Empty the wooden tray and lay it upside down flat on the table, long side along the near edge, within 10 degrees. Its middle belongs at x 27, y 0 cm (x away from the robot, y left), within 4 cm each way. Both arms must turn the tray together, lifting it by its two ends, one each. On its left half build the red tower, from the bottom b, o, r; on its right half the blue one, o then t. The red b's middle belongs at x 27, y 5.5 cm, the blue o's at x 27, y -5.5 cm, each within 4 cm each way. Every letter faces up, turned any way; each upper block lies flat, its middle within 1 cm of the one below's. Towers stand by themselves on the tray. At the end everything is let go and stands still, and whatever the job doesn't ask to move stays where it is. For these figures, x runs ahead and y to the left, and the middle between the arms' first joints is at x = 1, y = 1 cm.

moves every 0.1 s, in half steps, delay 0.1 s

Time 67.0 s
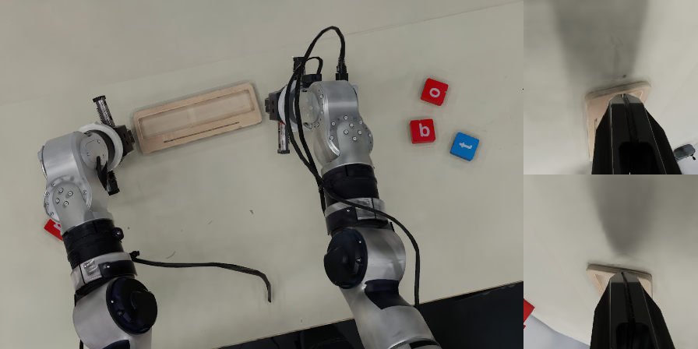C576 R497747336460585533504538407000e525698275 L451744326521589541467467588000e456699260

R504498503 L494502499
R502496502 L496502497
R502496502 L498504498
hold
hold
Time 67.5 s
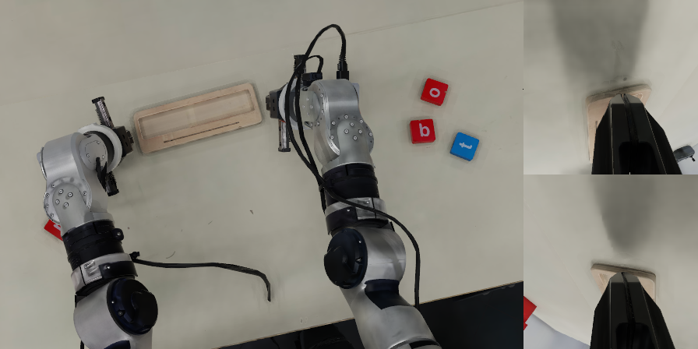C576 R497746336460585534504539408000e525698275 L451745326520589541467466588000e456700259

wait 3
R498510500500502500500 L498510498
R496518499502504498500 L496518497
R496522499 L496522497502498500500
R500518502504504499500 L498518500
R500512500e499508496 L504508503
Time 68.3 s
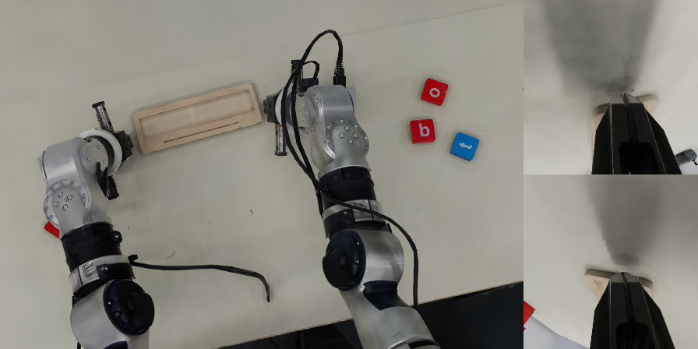C576 R496749336461585535504539408000e525699275 L450748325520589541466467588000e455700259

R496504501 L505502503
R492500498502500502500 L512500502
R488500498 L518500504
R488500498 L516500503
R487500495 L512502502500500498500
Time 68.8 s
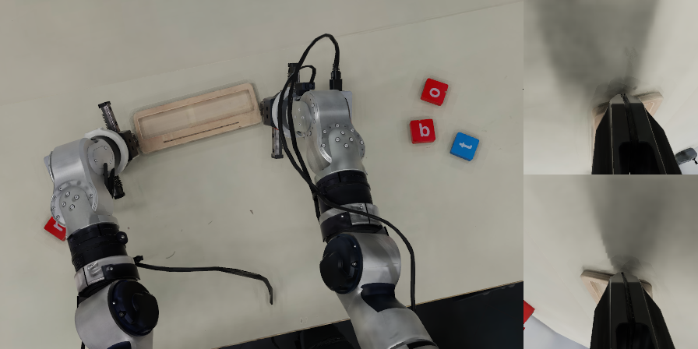C576 R495750336461584537503541409000e524700274 L452748326519588542466465588000e456700259

R481500494500498502500 L518500504
R485500495 L518500504
R483502492 L516502503
R485500495 L518502502
R487500495 L518502502
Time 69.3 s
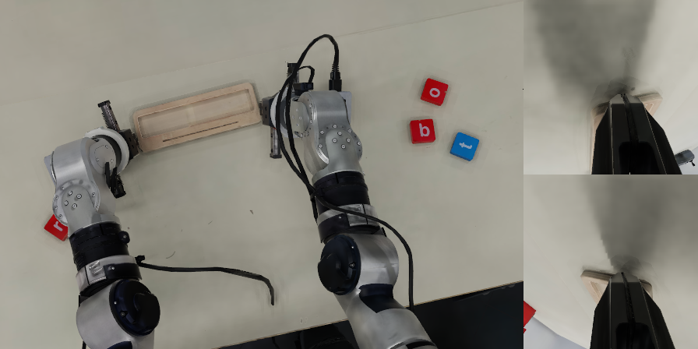C576 R495750336462585537502541409000e523700274 L451748326518588543465465587000e457700259

R485502493 L516500501
R485502493 L518502500
R485500493 L516502499
R487500493 L515500499
R489500494 L515500499
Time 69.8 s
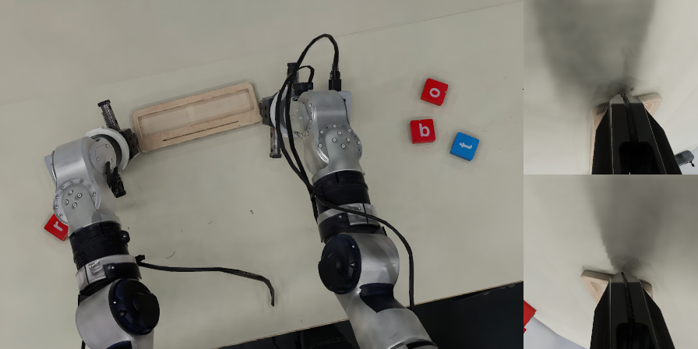C576 R495750336462584538502541409000e523700274 L451748327518588543465465587000e457700259

R489500496 L514500501
R489500496 L514500501
R489500496 L514500501
R489500494 L514500501
R489500494 L514500501
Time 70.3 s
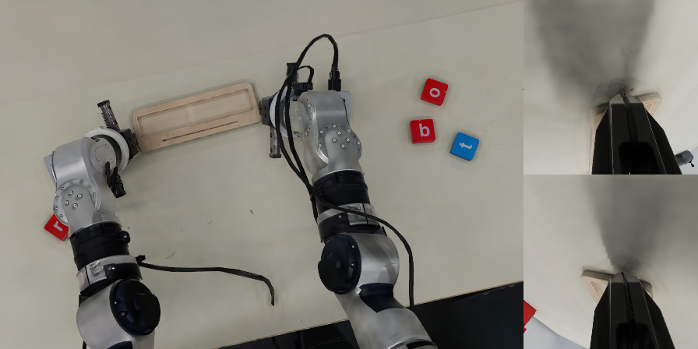C576 R495750336462584538502541409000e523700274 L451748327518588543465465587000e457700259

R494500478485492501500 L520500484491508492500
R498500459473486501500 L523500468480514488500
R500502443464482499500 L525500456475516485500
R500498441463482501500 L526502452471516484500
R502500441465484499500 L526500452473516484500
